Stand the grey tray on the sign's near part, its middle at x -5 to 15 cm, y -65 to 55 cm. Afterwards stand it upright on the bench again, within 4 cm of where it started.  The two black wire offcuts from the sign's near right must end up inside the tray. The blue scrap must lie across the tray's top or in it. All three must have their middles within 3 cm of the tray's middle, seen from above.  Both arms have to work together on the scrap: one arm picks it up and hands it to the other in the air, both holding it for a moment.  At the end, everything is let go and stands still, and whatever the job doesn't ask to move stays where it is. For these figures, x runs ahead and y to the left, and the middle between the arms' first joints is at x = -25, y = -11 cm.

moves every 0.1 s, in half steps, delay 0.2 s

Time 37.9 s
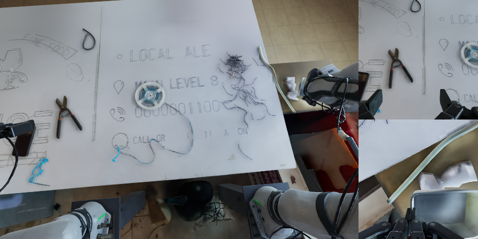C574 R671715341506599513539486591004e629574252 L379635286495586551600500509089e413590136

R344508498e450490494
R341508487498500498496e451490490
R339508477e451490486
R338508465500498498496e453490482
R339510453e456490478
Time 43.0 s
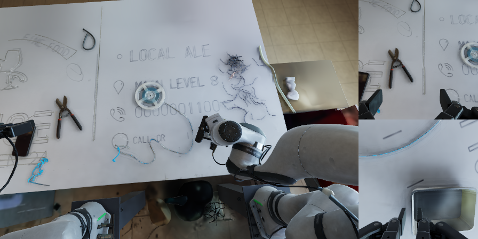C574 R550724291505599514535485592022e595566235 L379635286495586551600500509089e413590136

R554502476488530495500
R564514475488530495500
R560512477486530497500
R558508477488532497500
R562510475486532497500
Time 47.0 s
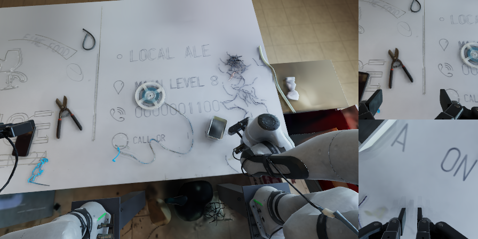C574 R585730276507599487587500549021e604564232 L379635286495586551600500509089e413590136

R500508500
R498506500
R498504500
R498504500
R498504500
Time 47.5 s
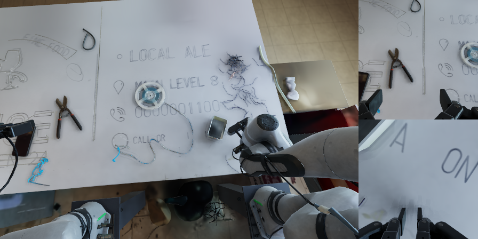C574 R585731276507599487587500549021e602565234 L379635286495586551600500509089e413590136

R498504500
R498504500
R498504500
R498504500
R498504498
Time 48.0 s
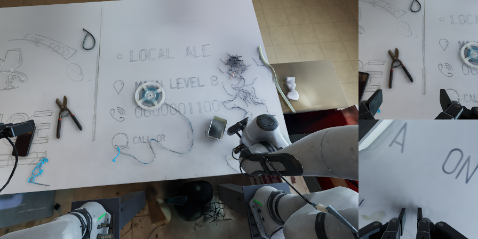C574 R585732276507599487587500549021e602565235 L379635286495586551600500509089e413590136

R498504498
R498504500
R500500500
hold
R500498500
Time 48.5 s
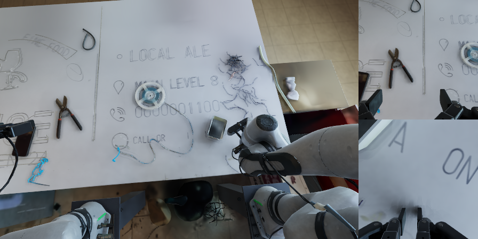C574 R585733276507599487587500549021e601565236 L379635286495586551600500509089e413590136

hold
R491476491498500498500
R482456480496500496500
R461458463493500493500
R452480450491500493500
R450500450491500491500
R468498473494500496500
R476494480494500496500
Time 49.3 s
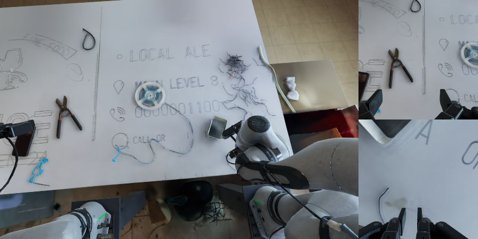C574 R578726268512598482587499550021e604563226 L379635286495586551600500509089e413590136

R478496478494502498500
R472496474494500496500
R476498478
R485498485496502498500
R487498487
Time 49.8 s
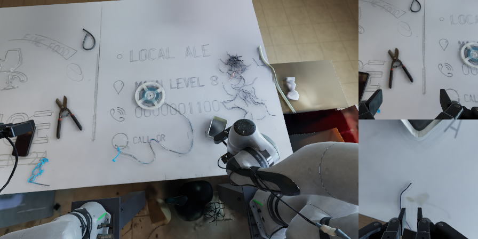C574 R571726262515596478587498550021e601563226 L379635286495586551600500509089e413590136

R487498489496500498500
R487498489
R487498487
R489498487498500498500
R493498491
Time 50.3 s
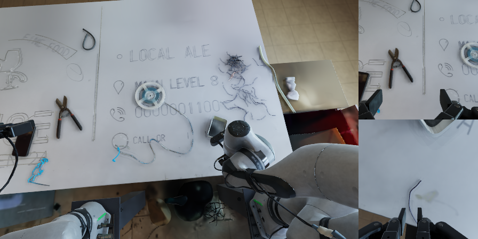C574 R568725260517596476586498550021e600564226 L379635286495586551600500509089e413590136

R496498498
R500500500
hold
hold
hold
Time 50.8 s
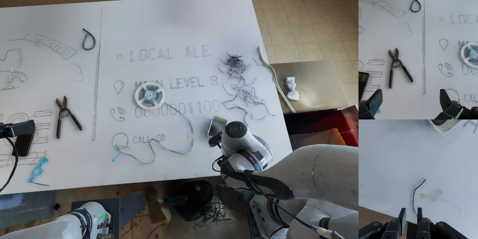C574 R567725258518595475586497550021e599564226 L379635286495586551600500509089e413590136

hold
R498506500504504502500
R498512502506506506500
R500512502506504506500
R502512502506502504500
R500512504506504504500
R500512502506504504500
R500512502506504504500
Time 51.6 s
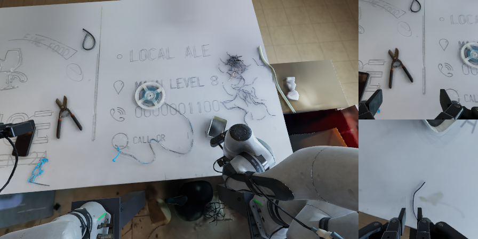C574 R567727259513597478588498547021e599564226 L379635286495586551600500509089e413590136

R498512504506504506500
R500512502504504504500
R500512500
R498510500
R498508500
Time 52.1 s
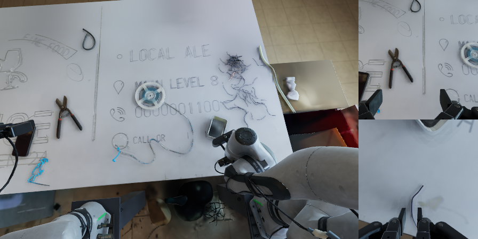C574 R567730259509598482590500544021e597564228 L379635286495586551600500509089e413590136

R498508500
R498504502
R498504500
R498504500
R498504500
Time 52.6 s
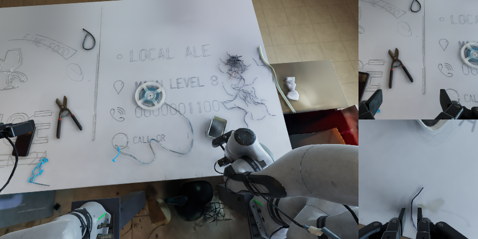C574 R567732259509598482590500544021e596565230 L379635286495586551600500509089e413590136

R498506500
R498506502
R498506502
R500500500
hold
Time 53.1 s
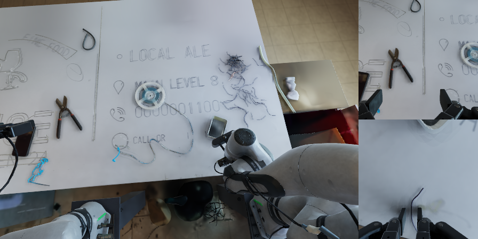C574 R567733259509598482590500544021e595565230 L379635286495586551600500509089e413590136

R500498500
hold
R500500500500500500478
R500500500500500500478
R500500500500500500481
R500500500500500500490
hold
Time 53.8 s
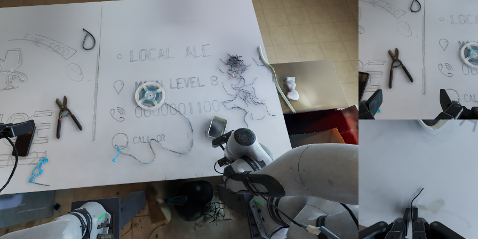C574 R567732259509598482590500544006e595565230 L379635286495586551600500509089e413590136

hold
R489476511
R476450524
R465426537
R465422539
R482458525
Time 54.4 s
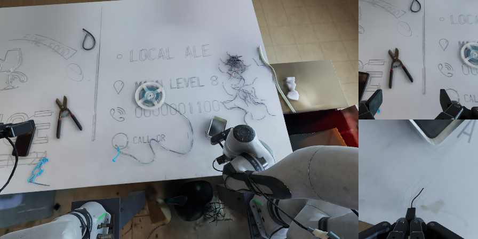C574 R565728262508598482590500544003e598564227 L379635286495586551600500509089e413590136

R495488508
R506508496
hold
hold
hold
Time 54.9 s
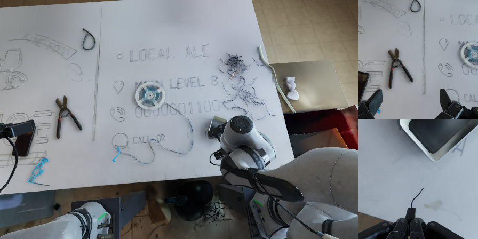C574 R560719266508598482590500544002e603563221 L379635286495586551600500509089e413590136

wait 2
R498500520500516500497
R495502538500530500497
R492504548500536500497
R491506541498538500497
R491504539500538500497
R493504542500536502497
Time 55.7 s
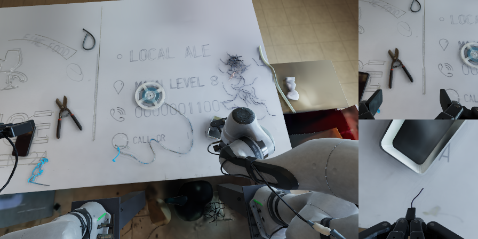C574 R560719273505598481596500527002e602563224 L379635286495586551600500509089e413590136

R495506542500536500497
R493504542500538500497
R492504544500538500497
R493504542500536502497
R493506542500536500497
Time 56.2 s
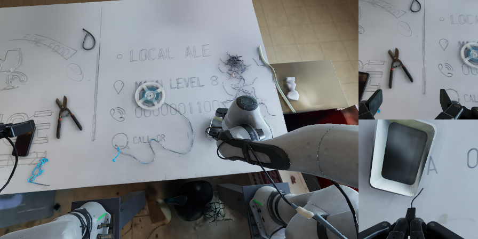C574 R558719283499598481600499492002e599564230 L379635286495586551600500509089e413590136

R493506542500538500497
R491504543500538500497
R494506544500536500497
R494506544502536500497
R493506542502538500497
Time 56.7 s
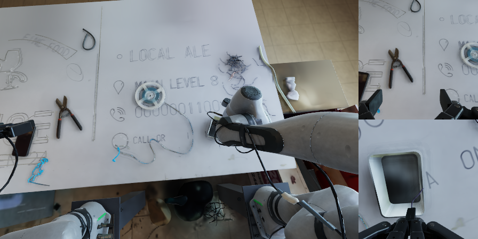C574 R556720295492598482589500455002e597566236 L379635286495586551600500509089e413590136

R493504538500536500497
R493504534500530500497
R496504528500522500497
R498504522500516500497
R499504518500514500497
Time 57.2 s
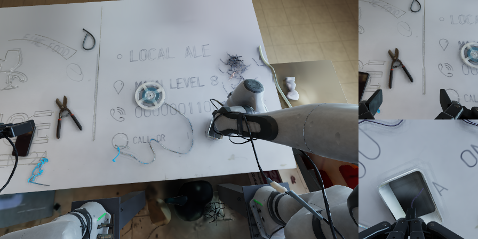C574 R555720305487598486572500430002e595568241 L379635286495586551600500509089e413590136

R497504518500512500497
R497504516500512500497
R497504518500512500497
R499504516500512500497
R499504510500508500497
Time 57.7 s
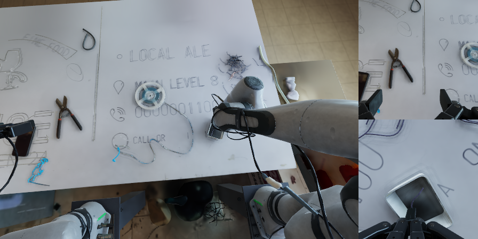C574 R554720309486598488563499422002e594569243 L379635286495586551600500509089e413590136

R500502506
hold
hold
hold
hold
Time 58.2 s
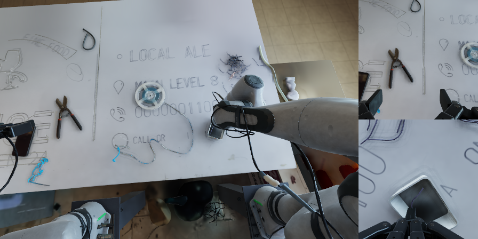C574 R554720311485598488559499419002e593570244 L379635286495586551600500509089e413590136

R502508502
R504512504
R506516504
R508514505
R506512504
R502512504
R498514502
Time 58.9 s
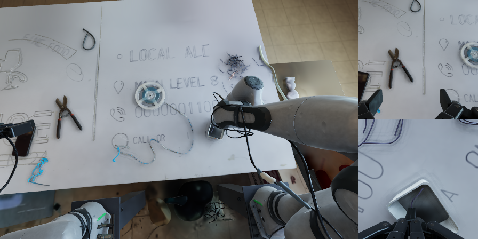C574 R555723311485598488559499419002e592571246 L379635286495586551600500509089e413590136

R496516500
R496520498
R496520498
R496516500
R496512500
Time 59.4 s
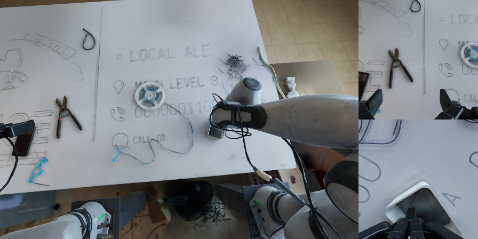C574 R555726311485598488559499419002e591572248 L379635286495586551600500509089e413590136

R496514500
R498514500
R498508502
hold
hold
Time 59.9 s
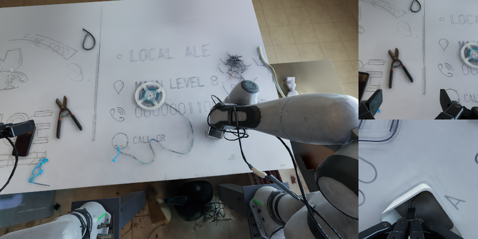C574 R555730311485598488559499419002e589574250 L379635286495586551600500509089e413590136

hold
R500500500502500502514
R500500500502500502511
R502500498500500502509
hold
R504474502
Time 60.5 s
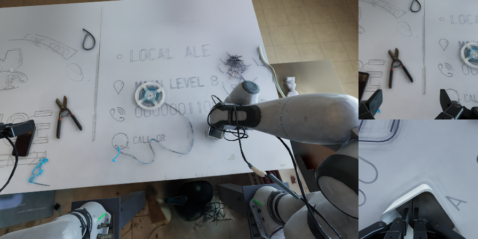C574 R555730311484598489559500419012e590573250 L379635286495586551600500509089e413590136

R507448507
R524434506500510498500
R536442505502518494500
R554478504503520492500
R562498505502522494500
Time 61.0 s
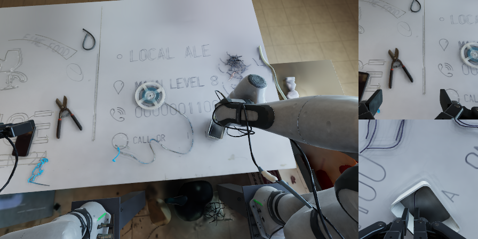C574 R557720313484598490555501416013e594570245 L379635286495586551600500509089e413590136

R571512510502522494500
R569510510504522494500
R566508507503522492500
R568510505503522492500
R570510508503524492500
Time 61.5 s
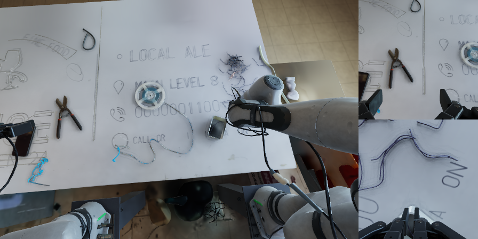C574 R572720315487599495539500408013e598568242 L379635286495586551600500509089e413590136

R572510508502524494500
R544508504502514496500
R546508506500514496500
R554510508500520494500
R570512508501522492500
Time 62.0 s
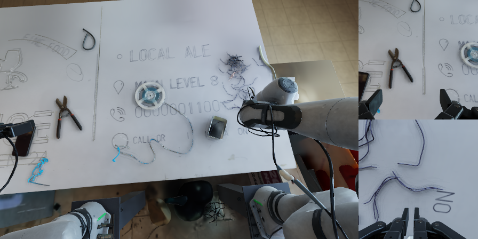C574 R589722317492600499519500402013e602568243 L379635286495586551600500509089e413590136

R544508506500512496500
R526506502500510496500
R528506504500512496500
R536506505500510496500
R528504502500508498500
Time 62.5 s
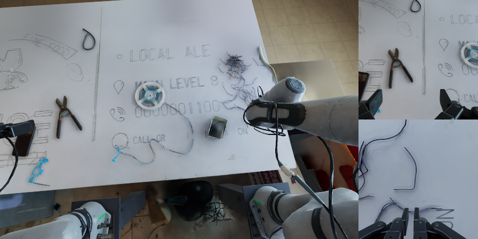C574 R599724318496600500506500400013e602568245 L379635286495586551600500509089e413590136

R522504504500506498500
R518504503500504498500
R516504503500504498500
R516504503500506498500
R518504501
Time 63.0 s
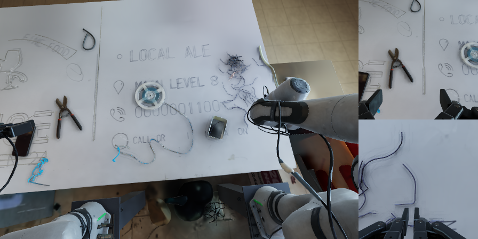C574 R606725319498600500498500400013e603569246 L379635286495586551600500509089e413590136

R516504501500504498500
R510502501
hold
hold
hold
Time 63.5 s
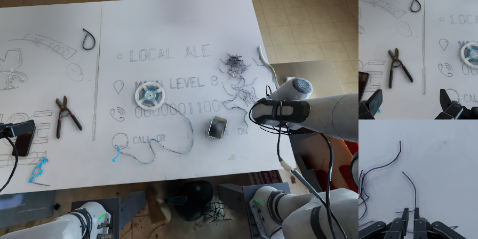C574 R609726319499600500495500400013e603569247 L379635286495586551600500509089e413590136

R502506500500500500509
R504510498500502498509
R504508498500502500507
R504508498
R504510496
R504510496
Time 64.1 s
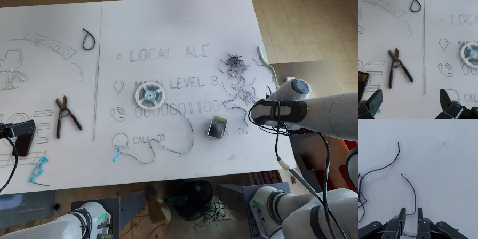C574 R610727319500600500494500400022e603570248 L379635286495586551600500509089e413590136

R502510498500502498500
R502510498
R502508496
R504508496
R504508496
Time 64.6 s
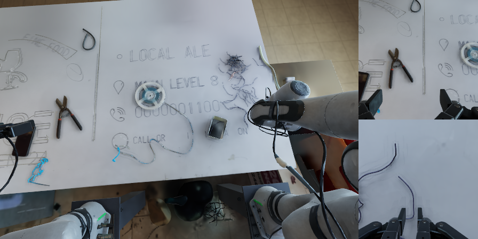C574 R611729318500600500493500400022e602571250 L379635286495586551600500509089e413590136

R504512496
R502514498
R498510502
R498506502
R500506502
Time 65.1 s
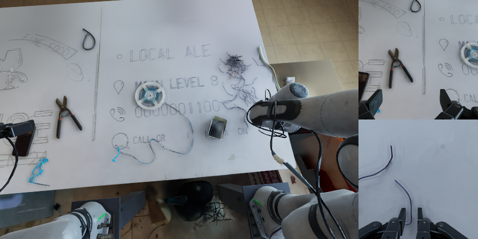C574 R611732317501600500493500400022e601572252 L379635286495586551600500509089e413590136

R500506500
R500506500
R500504500
R500500500
hold
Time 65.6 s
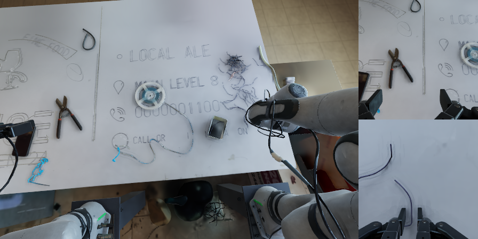C574 R611733318500600500493500400022e601573253 L379635286495586551600500509089e413590136

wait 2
R500502500500500500478
R500504500500500500478
R500504500500500500480
R500504498500500500490
R500504498
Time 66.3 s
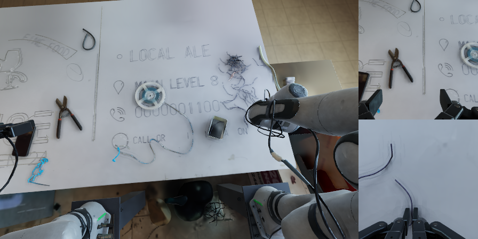C574 R611733318500600500493500400006e601573253 L379635286495586551600500509089e413590136

R500504498
R500478498
R500452498
R498424496
R498418494
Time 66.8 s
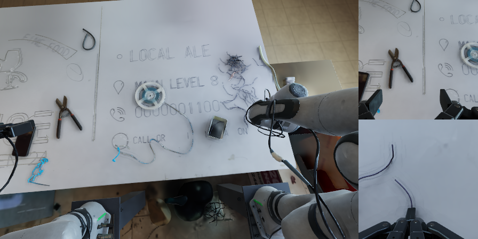C574 R611733318500600500493500400002e601573253 L379635286495586551600500509089e413590136

R502454494
R502486496
R500506498
hold
hold
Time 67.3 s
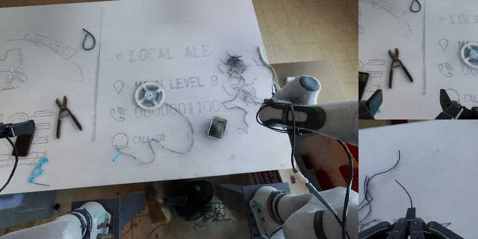C574 R611719318500600500493500400002e607566240 L379635286495586551600500509089e413590136

hold
hold
hold
hold
hold
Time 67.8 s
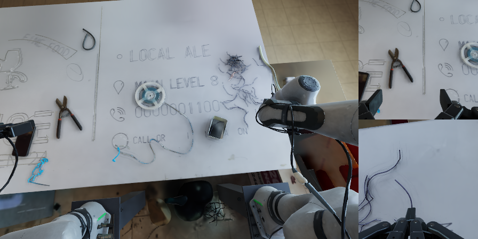C574 R611719318500600500493500400002e607566240 L379635286495586551600500509089e413590136

R481502492500486500497
R459502487500472500497
R447502484500466500497
R453500486500466500497
R457502487500466500497
R455502486500464500497
R453502486500464500497
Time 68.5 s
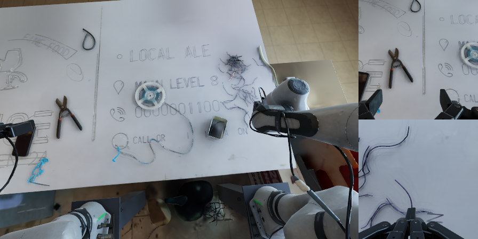C574 R602720315500600500516500401002e606566238 L379635286495586551600500509089e413590136

R455500486502464500497
R455500486502466500497
R453502484500466500497
R455502486500464500497
R455502488500464500497
